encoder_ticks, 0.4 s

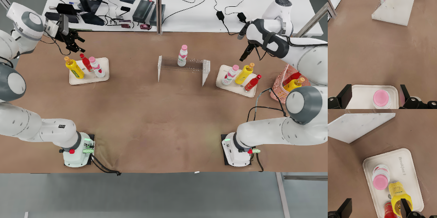R joints 7 -13 -8 -128 -1 115 -54, 481 -529 318, 1 2 -100, 81 -58 0, 75. L joints 0 -5 6 -124 -40 116 106, 543 460 320, 12 -59 -80, -98 -19 0, 75. Camera -201 -21 1158, 36 -2 -93, 0 -100 2
2133,1899,1954,591,2036,3359,1434,75,2052,1994,2117,635,1591,3370,3251,75

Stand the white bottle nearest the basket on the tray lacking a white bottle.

2131,1899,1959,601,2023,3345,1445,75,2052,1994,2117,635,1591,3370,3251,75
